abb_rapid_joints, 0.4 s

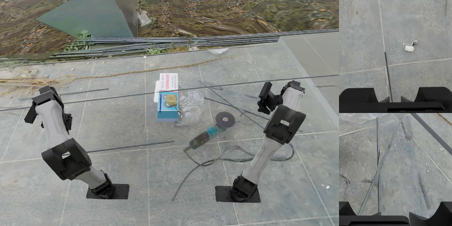R joints -32 132 116 -61 -40 -93, 464 -509 67, 48 46 -75, 84 -49 24, 54. L joints 34 86 88 -77 -20 -54, 221 484 190, 0 42 -91, 100 1 0, 22. Camera -198 -22 946, 57 4 -82, 3 -100 -3
T_ROB_R: MoveAbsJ [-32.2,132.4,115.5,-61.2,-40.4,-92.9], vmax, fine, tool0;
T_ROB_R: g_MoveTo 54.5;
T_ROB_L: MoveAbsJ [33.6,86.1,88.2,-77.4,-20.5,-54.1], vmax, fine, tool0;
T_ROB_L: g_MoveTo 21.9;

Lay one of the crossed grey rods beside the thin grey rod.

T_ROB_R: MoveAbsJ [-32.3,133.3,116.4,-62.5,-40.3,-92.9], vmax, fine, tool0;
T_ROB_R: g_MoveTo 56.5;
T_ROB_L: g_MoveTo 21.7;
